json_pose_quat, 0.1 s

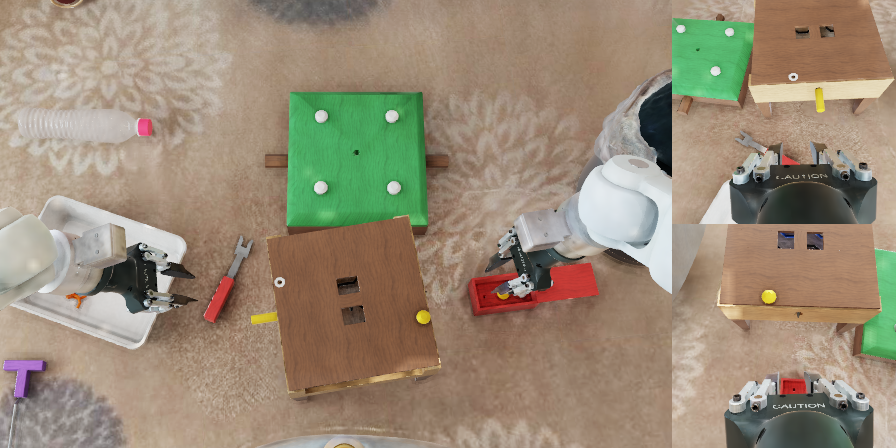R 409 -206 183, -6 31 -95, 97 24 2, 32. L 377 234 197, 10 -51 -85, -98 -20 0, 35. Camera 106 14 1238, 34 1 -94, 4 -100 0
{"right": {"position": [0.409, -0.206, 0.183], "rotation": [0.120, -0.606, -0.779, -0.105], "gripper": 0.032}, "left": {"position": [0.377, 0.234, 0.197], "rotation": [0.173, 0.745, -0.609, 0.211], "gripper": 0.035}}

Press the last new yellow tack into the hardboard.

{"right": {"position": [0.428, -0.243, 0.134], "rotation": [0.120, -0.637, -0.755, -0.102], "gripper": 0.033}, "left": {"gripper": 0.036}}
